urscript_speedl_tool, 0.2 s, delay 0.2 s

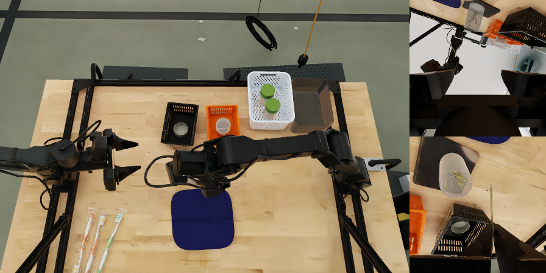R -38 846 274, -38 89 27, -89 -26 -38, 1. L -206 864 304, 97 17 17, -22 28 93, 80. Camera 1023, 0 92 39, 100 1 0

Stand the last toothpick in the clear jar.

speedl(in_tool([0.054, -0.032, 0.090, 0.03, -0.23, -0.47]), a=5) # right
rq_move(255) # right
speedl(in_tool([0.000, 0.000, 0.000, 0.00, 0.00, 0.00]), a=5) # left
rq_move(0) # left
